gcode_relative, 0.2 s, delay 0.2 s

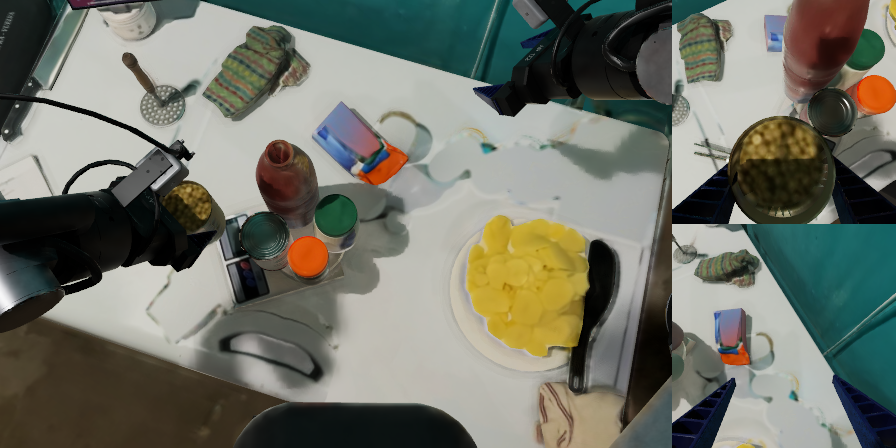R 557 -241 259, 44 44 -78, 71 -71 0, 97. L 362 180 213, 38 -42 -83, -73 -69 2, 74. Camera 183 -14 910, 23 0 -97, 0 -100 0

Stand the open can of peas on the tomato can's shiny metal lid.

T1 G91 G1 X0.0 Y0.0 Z0.0 A0.0 B0.0 C0.0 S98.3
T2 G91 G1 X-4.0 Y-26.0 Z4.0 A0.0 B0.0 C0.6 S32.5
